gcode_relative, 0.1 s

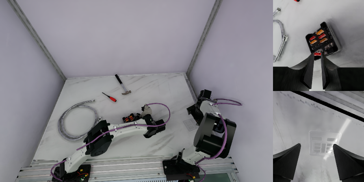R 267 -460 59, 16 -33 -93, -95 -32 -5, 79. L 258 -46 71, 76 35 -54, -1 -83 -55, 18. Camera -91 -61 842, 62 -2 -78, -5 -100 -1

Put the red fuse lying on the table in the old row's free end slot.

T1 G91 G1 X0.0 Y0.0 Z0.0 A0.0 B0.0 C0.0 S80.2
T2 G91 G1 X0.3 Y4.5 Z-0.9 A-4.3 B-3.5 C2.9 S0.0
